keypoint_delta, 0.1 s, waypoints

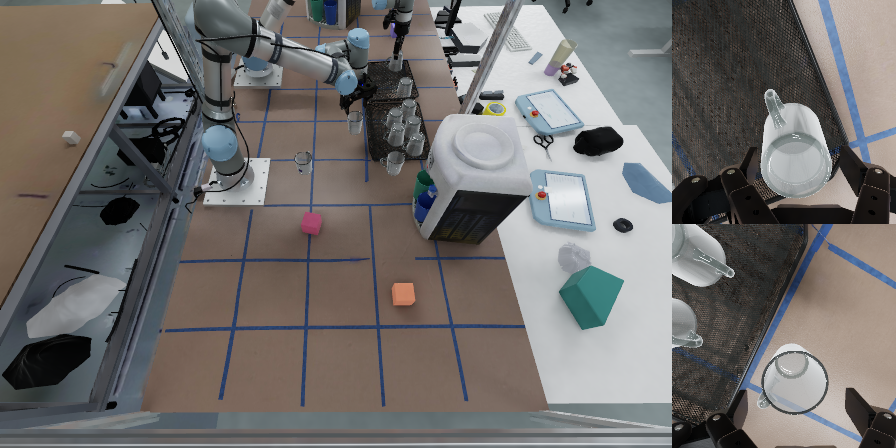R 72 883 1050, 0 100 0, -88 0 -47, 87. L 310 924 1526, 0 100 0, 33 0 94, 75. Camera 1004, -2 88 48, 100 2 0

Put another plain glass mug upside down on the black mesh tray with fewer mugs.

R500511502504501502496500498 L500473501502500502499499494
